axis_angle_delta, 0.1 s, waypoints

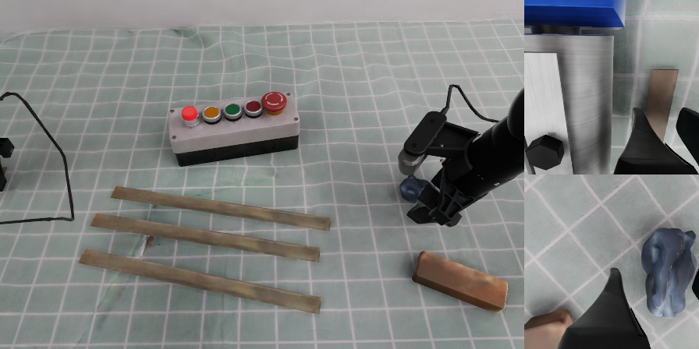R 352 -187 24, 21 26 -94, 76 -66 -1, 63. L 412 447 18, -2 0 -100, 3 -100 0, 31. Camera 30 31 517, 60 2 -80, -2 -100 -3

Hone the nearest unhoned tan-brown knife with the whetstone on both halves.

right position: 0.0 0.0 4.0; rotation: -0.91 -0.09 0.39 0.4; gripper: 6.4
left position: -0.5 -1.0 2.5; rotation: 0.09 -0.27 0.96 4.7; gripper: 3.2
